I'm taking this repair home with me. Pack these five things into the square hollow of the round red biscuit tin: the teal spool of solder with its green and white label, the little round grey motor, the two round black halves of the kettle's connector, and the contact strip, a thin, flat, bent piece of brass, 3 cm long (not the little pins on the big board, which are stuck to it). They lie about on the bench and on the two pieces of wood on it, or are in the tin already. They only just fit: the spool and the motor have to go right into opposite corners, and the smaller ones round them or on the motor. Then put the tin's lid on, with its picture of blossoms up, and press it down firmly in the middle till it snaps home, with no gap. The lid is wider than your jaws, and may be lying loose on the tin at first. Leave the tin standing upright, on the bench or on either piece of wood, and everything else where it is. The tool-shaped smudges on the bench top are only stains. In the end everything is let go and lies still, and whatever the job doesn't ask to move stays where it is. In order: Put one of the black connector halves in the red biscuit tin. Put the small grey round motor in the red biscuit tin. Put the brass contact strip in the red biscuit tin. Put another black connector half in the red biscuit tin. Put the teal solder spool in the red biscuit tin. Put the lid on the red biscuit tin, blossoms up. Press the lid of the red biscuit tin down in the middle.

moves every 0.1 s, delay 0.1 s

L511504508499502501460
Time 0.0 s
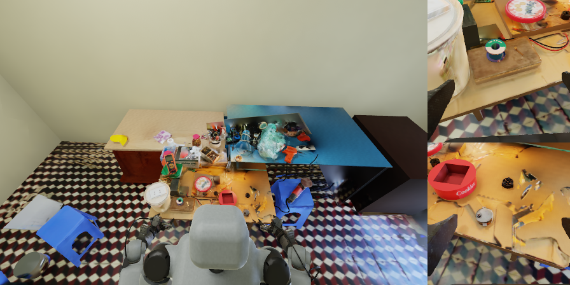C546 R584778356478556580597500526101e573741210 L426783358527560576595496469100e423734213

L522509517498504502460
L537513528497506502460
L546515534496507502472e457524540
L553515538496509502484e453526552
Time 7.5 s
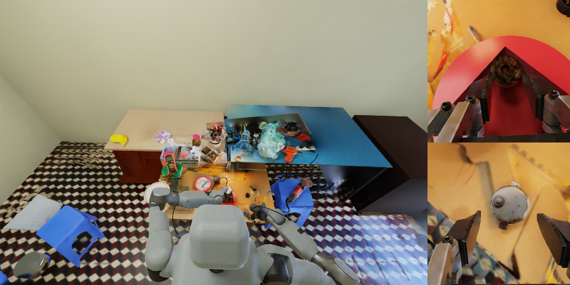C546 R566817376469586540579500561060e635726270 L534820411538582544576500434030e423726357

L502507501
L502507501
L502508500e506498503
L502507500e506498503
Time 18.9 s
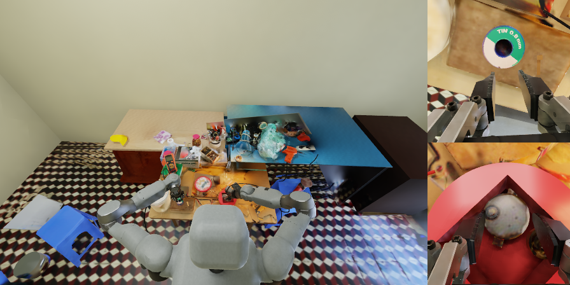C546 R524822411461586532563500577050e615705341 L438805391500600500594500535024e377707327

hold
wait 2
R501497499 L508505502
R502494498 L517511505
R504481498 L524516507
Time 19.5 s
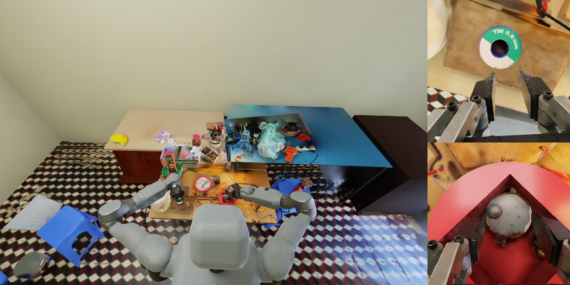C546 R524821410461586532563500577049e616704340 L440805392500600500594500534024e379708328

R505470498 L526518507
R523465502500505499500 L521515505
R540466504499509498500 L514512503
R556476506498513498500 L505507502
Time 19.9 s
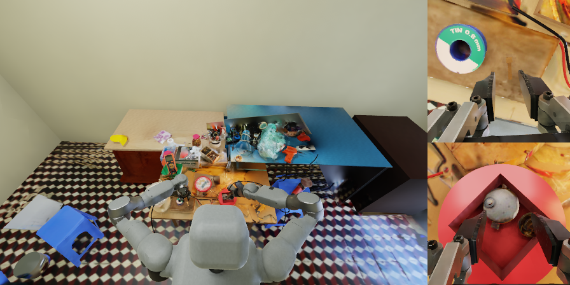C546 R532811409464587533567500574049e621699335 L450811394500600500594500534024e384712334

R559483507499515498500 L502504501
R562500506498516498500 L499502500
R560510506498515498500 L499502500
R553523506498513498500 L499502500
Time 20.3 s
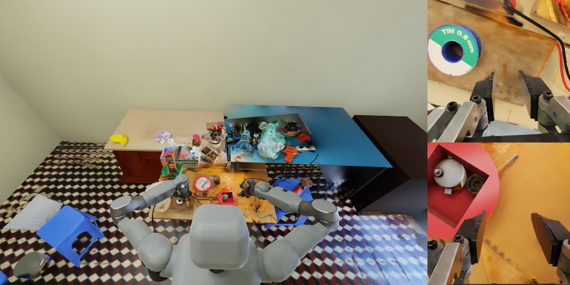C546 R555807411473589537581500559049e630696324 L451812395500600500594500534024e385712336

R545531504498511498500 L499502500
R531528501498507499500
R524520501499505499500
R513510502e498497504
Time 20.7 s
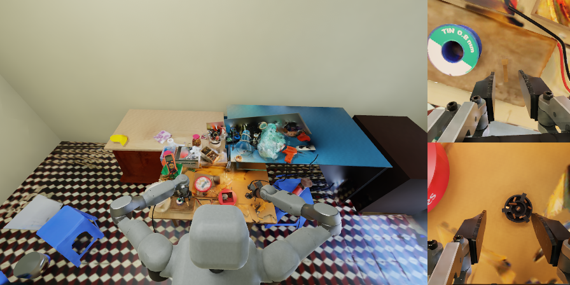C546 R570817412479590538588500548049e632698321 L451812394500600500594500534024e385712336

R506504501e498495504
R501500502
R500499502
hold
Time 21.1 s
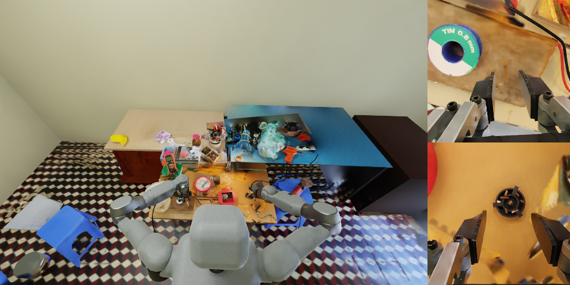C546 R573818412480590538589500546049e631697322 L450812395500600500594500535024e385713335

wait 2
L501502499
L501505498
L501507497
L502507497
L502506497
L502506497500499500500
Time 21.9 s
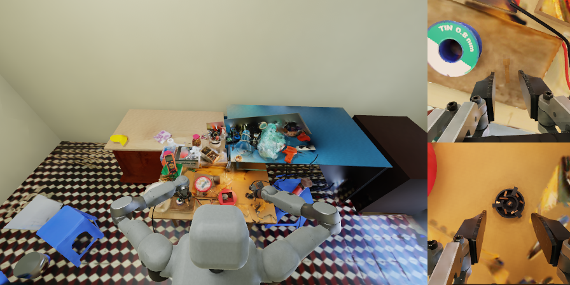C546 R573818412480590538589500546049e631697322 L450815394500600500594500535024e385713335

L502505498
L502506498
L502506500
L501504499
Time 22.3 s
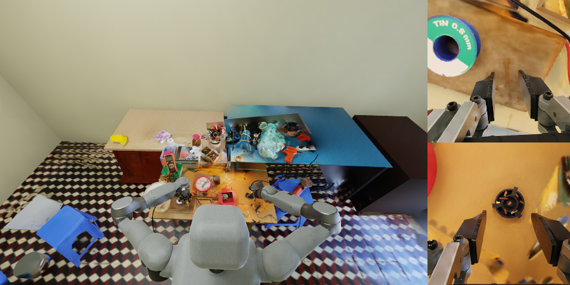C546 R573818412480590538589500546049e631697322 L451817393500600501593500536024e386714335

L501504500
L501505500
L501506500
L501506500
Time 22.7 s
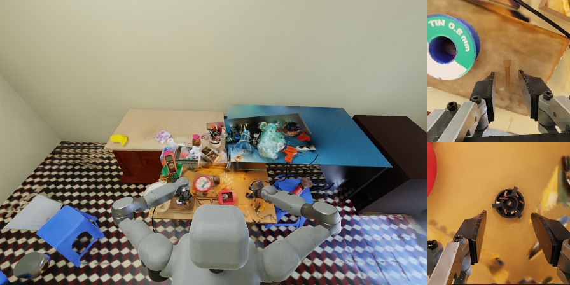C546 R573818412480590538589500546049e631697322 L451819393500600501593500536024e386715335

L501506500
L501507499
L500500500
L500500500
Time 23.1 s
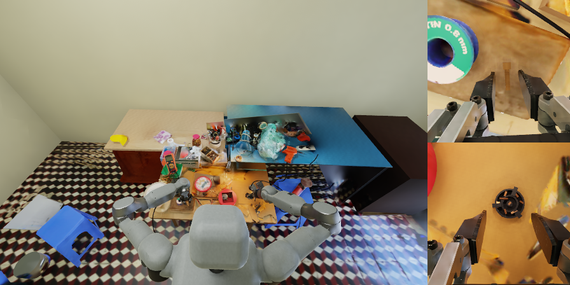C546 R573818412480590538589500546049e631697322 L451820393500600501593500536024e386715335

L500499499
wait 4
L501499499500500500476
L502500499500501500476
L502487500500500500485
